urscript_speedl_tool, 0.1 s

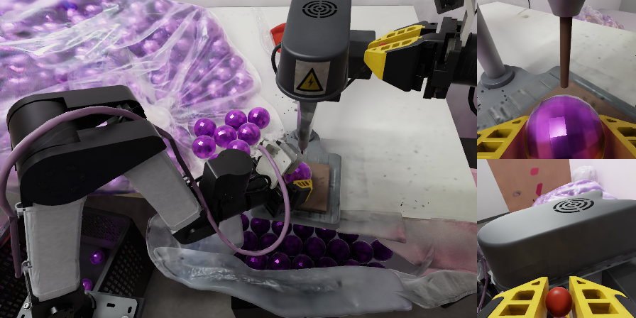R 155 261 357, -89 14 44, 46 15 88, 17. L 72 530 355, 81 30 50, 53 0 -85, 50. Camera 584, -7 80 60, 100 8 0

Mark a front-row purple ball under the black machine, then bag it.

speedl(in_tool([0.000, 0.000, 0.000, 0.00, 0.00, 0.00]), a=5) # right
rq_move(221) # right
speedl(in_tool([0.000, 0.000, 0.000, 0.00, 0.00, 0.00]), a=5) # left
rq_move(136) # left
